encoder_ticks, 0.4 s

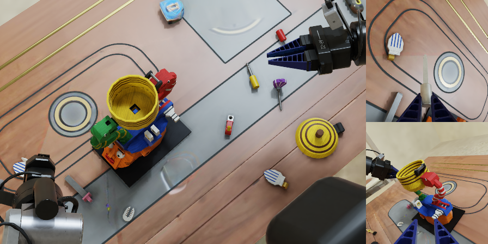R joints -16 -44 -40 -109 -111 83 -106, 397 -257 273, 57 81 -12, 71 -56 -42, 20. L joints -63 74 -39 -103 67 66 -1, 547 250 158, 65 -11 -75, 51 -67 54, 12. Camera 142 183 1201, 26 -21 -94, -63 -78 0
1863,1547,1593,811,786,2996,840,20,1336,2895,1609,878,2811,2803,2039,12

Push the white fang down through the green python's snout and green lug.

1863,1547,1593,811,786,2996,840,20,1254,2858,1690,996,2967,2938,1996,0
